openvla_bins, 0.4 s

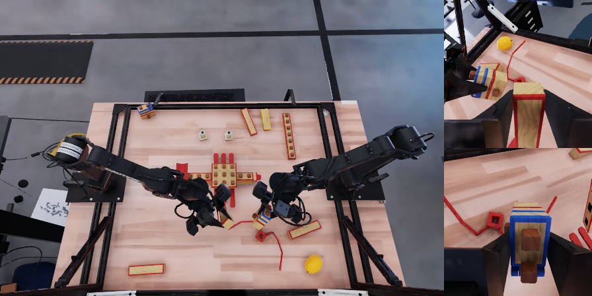R 146 226 893, -50 70 51, -83 -56 -5, 31. L 9 232 835, 72 60 34, -66 74 10, 31. Camera 1024, 0 -42 -91

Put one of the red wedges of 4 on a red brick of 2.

121 129 126 126 111 116 0 138 121 142 140 155 123 0
